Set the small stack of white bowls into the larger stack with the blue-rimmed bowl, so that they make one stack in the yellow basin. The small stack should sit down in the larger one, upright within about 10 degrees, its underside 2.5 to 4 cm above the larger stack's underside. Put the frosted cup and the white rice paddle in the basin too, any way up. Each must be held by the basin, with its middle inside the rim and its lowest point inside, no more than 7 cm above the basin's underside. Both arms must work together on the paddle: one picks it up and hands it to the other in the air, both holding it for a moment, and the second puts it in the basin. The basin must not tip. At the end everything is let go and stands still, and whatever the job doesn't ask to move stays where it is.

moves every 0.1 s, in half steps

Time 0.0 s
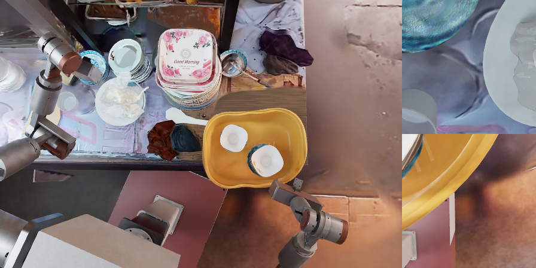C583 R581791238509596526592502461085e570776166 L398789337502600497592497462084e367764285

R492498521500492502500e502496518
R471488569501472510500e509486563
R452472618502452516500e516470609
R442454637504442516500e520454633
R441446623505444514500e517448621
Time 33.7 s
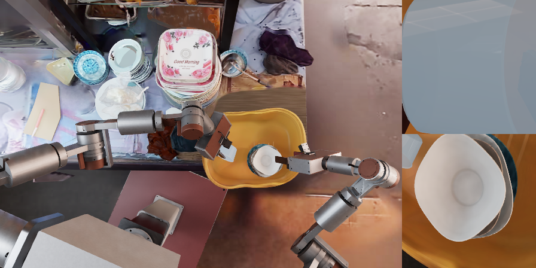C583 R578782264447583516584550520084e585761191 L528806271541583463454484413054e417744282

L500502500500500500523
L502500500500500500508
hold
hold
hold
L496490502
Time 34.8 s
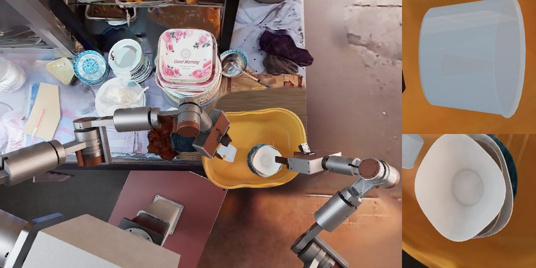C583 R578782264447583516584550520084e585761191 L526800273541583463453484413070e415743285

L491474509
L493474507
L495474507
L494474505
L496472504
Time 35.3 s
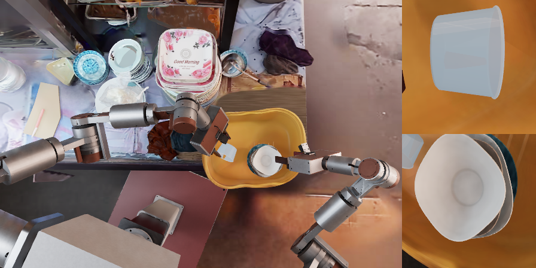C583 R578782264447583516584550520084e585761191 L524793274541583463453484413070e413742288

L498472502
L498474502
L498474502
L498484502
L498496500
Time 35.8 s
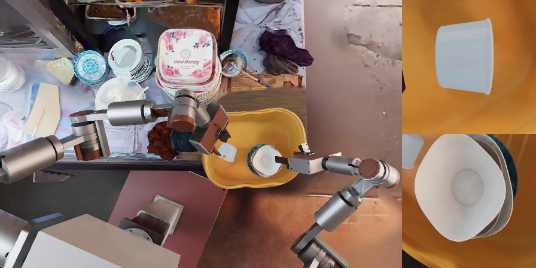C583 R578782264447583516584550520084e585761191 L524787275541583463453484413070e414740289

hold
hold
hold
L494502499500498502500e498506496
L479502492503492508500e495520486
L461504490508484515500e493536473
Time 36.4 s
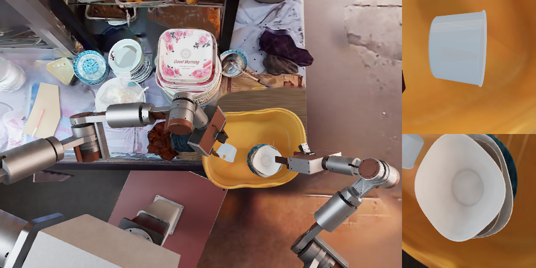C583 R578782264447583516584550520084e585761191 L520787274539586466459484410070e413743287

L445502494510476519500e490548461
L436498503512468519500e487552453
L433488513512460517500e485552451
L435484517511456513500e485546453
L448486520509462507500e488536461
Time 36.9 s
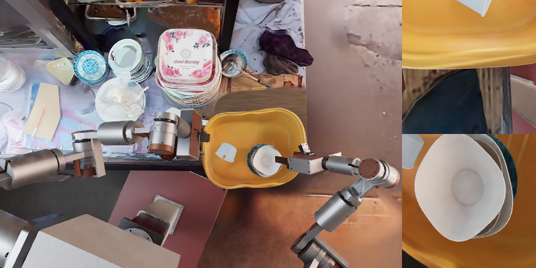C583 R578782264447583516584550520084e585761191 L503785277533594488494489401070e409755276

L463492512504476504500e491524475
L486498503500492502500e497508490
hold
hold
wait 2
L491510513502492504500e496504498
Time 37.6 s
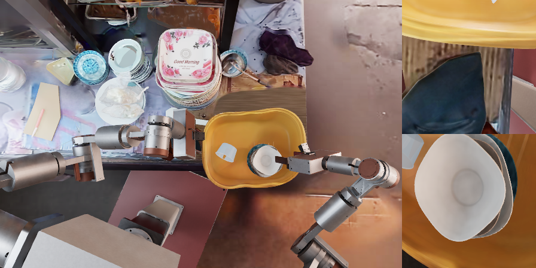C583 R578782264447583516584550520084e585761191 L500784278532594492503490401070e408758273

L469536546509468513500e489510495
L442558579518442522500e483518490
L422564597527430525500e478522486
L416554595530430521500e478522486
L424538576528440515500e481520488
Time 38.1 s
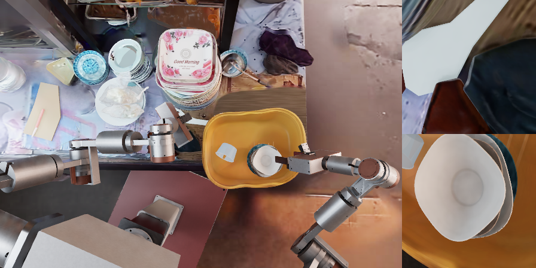C583 R578782264447583516584550520084e585761191 L483797300511597524555514418070e404762271

L447522548519462510500e487512491
L482506516508488503500e496504496
hold
hold
hold
hold
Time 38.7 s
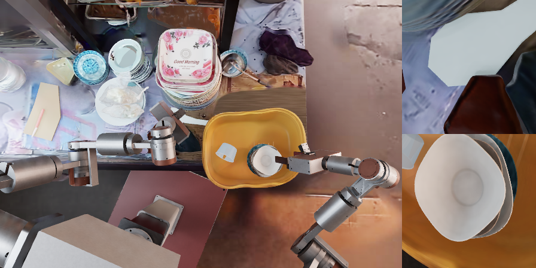C583 R578782264447583516584550520084e585761191 L478799304505595531563521426070e403763270

L500508504500500500481
L501516508500500500481
L499520510500500500476
L499520510500500500482
L499520508500500500475
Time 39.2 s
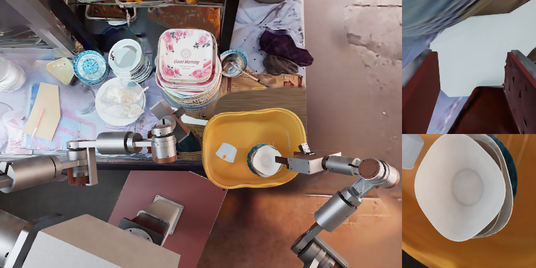C583 R578782264447583516584550520084e585761191 L478803306505595531564521426026e401764270

L501520508500500500480
L501520506500500500490
L501520506
L500520504
L500518504
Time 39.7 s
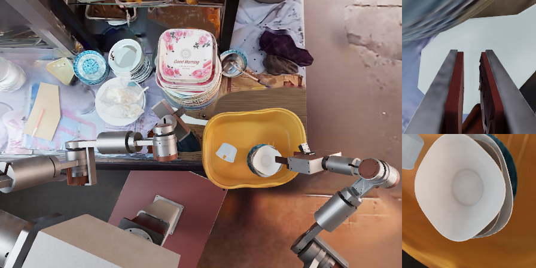C583 R578782264447583516584550520084e585761191 L478809307505595531563521426007e400764270

L500516502500500500493
L500516502500500500493
L500512502
L500510500
L500510500
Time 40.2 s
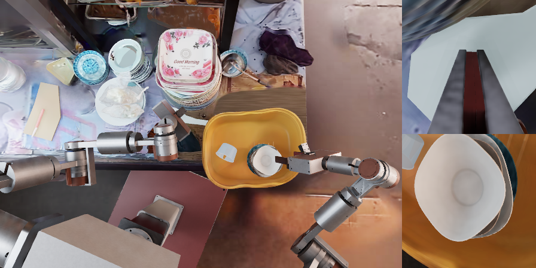C583 R578782264447583516584550520084e585761191 L478812307505595531563521426000e399765270

L500510500
L492506503
L486502503
L483502506
L481502506
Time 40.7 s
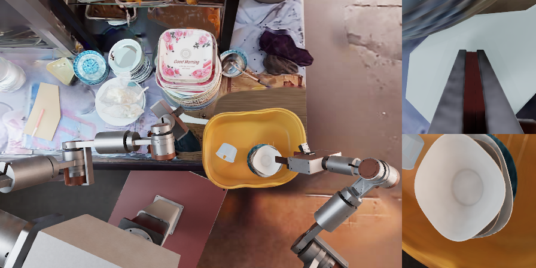C583 R578782264447583516584550520084e585761191 L476812309506595531564521426000e397766270

L488502503
L488502501
L484500504
L486502503
L488502503
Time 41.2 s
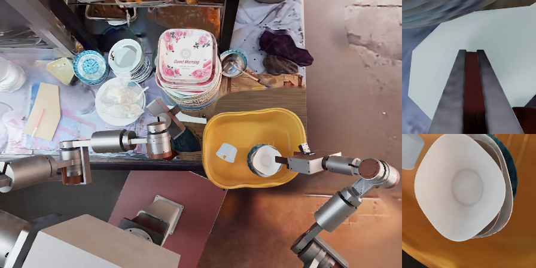C583 R578782264447583516584550520084e585761191 L473812310506595531564521426000e394767270

L488502503
L488502503
L490500501
L490500501
L488502501
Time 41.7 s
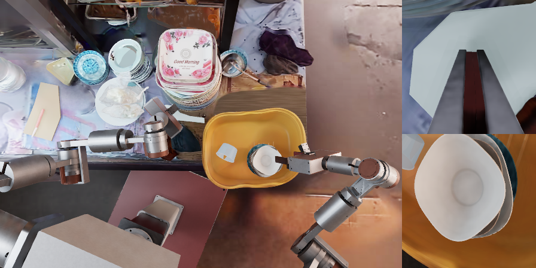C583 R578782264447583516584550520084e585761191 L471812310506595531564521426000e392768271

L490502503
L492502503
L494502501e499504490
L494502501e501504490
L494500501
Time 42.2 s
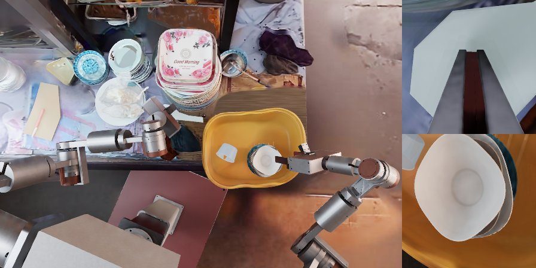C583 R578782264447583516584550520084e585761191 L469813311506595531564521426000e391769270

L494500501
L494502501
L494502501
L494502501
L494502501
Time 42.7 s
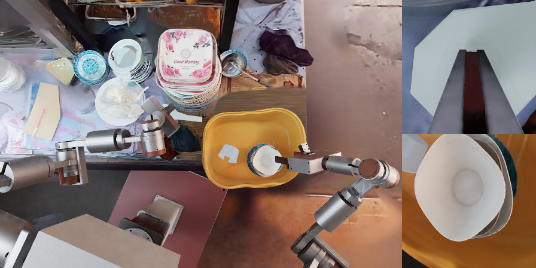C583 R578782264447583516584550520084e585761191 L468813311506595531564521426000e390769270

L494500501
L494500501
L494502501
L496502500
hold
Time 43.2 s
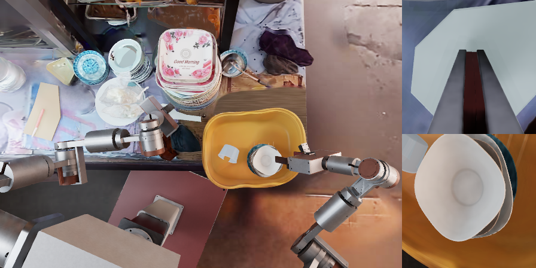C583 R578782264447583516584550520084e585761191 L467813311506595531564521426000e389769270

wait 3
L492502501
L488502501
L484502504
L478502504
L476502505
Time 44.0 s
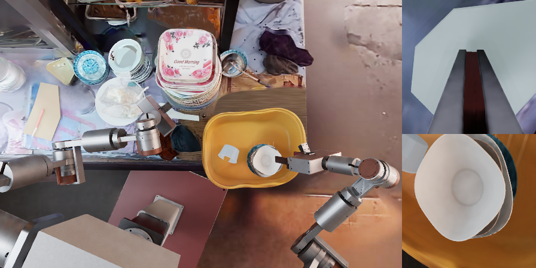C583 R578782264447583516584550520084e585761191 L464812312506595532564521426000e387770270

L500500500500500500500
L500500500500500500500
L506506497
L510502497
L504500500
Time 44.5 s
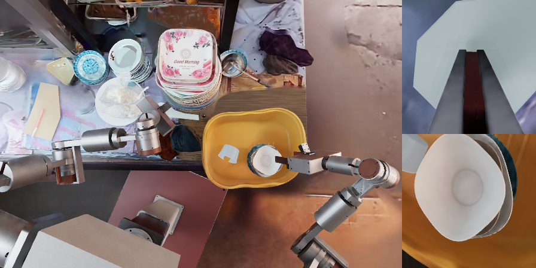C583 R578782264447583516584550520084e585761191 L464813312505595532564521426000e386770270

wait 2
L500502498
L498504498
L492502499
L488500499
L486502501
L486502501
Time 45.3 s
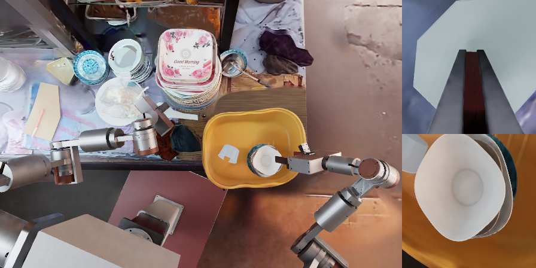C583 R578782264447583516584550520084e585761191 L462812312506595532564521426000e384771270

L490502499e497506488
L490502499e497508486
L490502499
L490502499
L490502499
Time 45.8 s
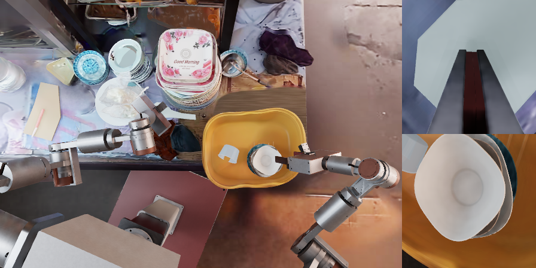C583 R578782264447583516584550520084e585761191 L460812312506595532564521426000e383772269

L490502501
L490500501
L492500499
L492502499
L492502501
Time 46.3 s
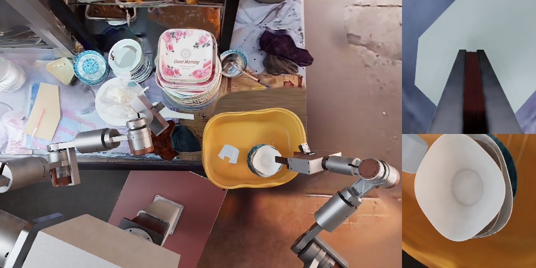C583 R578782264447583516584550520084e585761191 L458812313506595532564521426000e381772269

L494502501
L494502499e501504490
L494502499e501506488
L494502499
L494500501
